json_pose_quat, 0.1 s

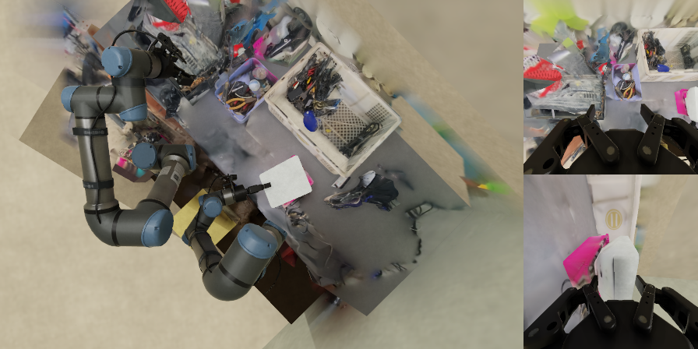R 295 -131 123, 87 -47 -16, 15 -5 99, 75. L 370 383 423, 47 -2 -88, 0 -100 2, 88. Camera 285 -99 1400, 2 2 -100, 72 -70 0
{"right": {"position": [0.295, -0.131, 0.123], "rotation": [0.561, 0.648, 0.397, 0.327], "gripper": 0.075}, "left": {"position": [0.370, 0.383, 0.423], "rotation": [0.013, 0.971, 0.001, 0.240], "gripper": 0.088}}

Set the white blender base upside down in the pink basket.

{"right": {"position": [0.282, -0.123, 0.124], "rotation": [0.541, 0.665, 0.407, 0.315], "gripper": 0.080}}
